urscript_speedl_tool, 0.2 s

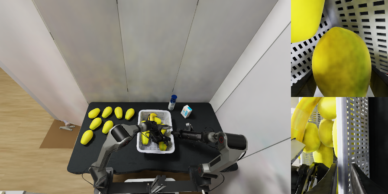R 227 873 391, -77 52 36, 55 83 -2, 14. L 151 920 332, 44 87 -21, 82 -48 -30, 66. Camera 977, 2 76 64, 100 -3 0

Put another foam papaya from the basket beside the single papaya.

speedl(in_tool([0.000, 0.000, 0.000, 0.00, 0.00, 0.00]), a=5) # right
rq_move(241) # right
speedl(in_tool([-0.019, 0.080, -0.190, 0.00, -0.01, 0.00]), a=5) # left
rq_move(139) # left
